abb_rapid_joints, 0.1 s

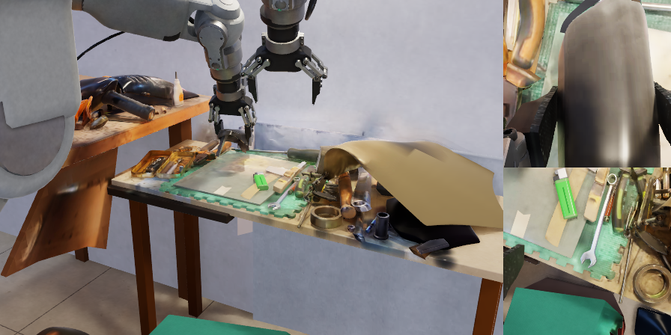R joints 14 29 -64 117 120 -37 49, 474 -162 209, 39 14 -91, 34 -94 0, 100. L joints 0 -80 54 -59 -126 16 -67, 626 31 62, 32 10 -94, 27 -96 -1, 54. Camera -412 -573 474, 82 44 -37, 48 -88 0
T_ROB_R: MoveAbsJ [14.1,29.4,-64.3,116.6,120.0,-36.8,48.9], vmax, fine, tool0;
T_ROB_R: g_MoveTo 100.4;
T_ROB_L: MoveAbsJ [0.4,-80.4,54.2,-58.7,-126.4,16.3,-66.6], vmax, fine, tool0;
T_ROB_L: g_MoveTo 54.1;

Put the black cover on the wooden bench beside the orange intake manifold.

T_ROB_L: MoveAbsJ [-1.7,-76.6,52.2,-67.8,-129.0,15.5,-72.4], vmax, fine, tool0;
T_ROB_L: g_MoveTo 43.0;
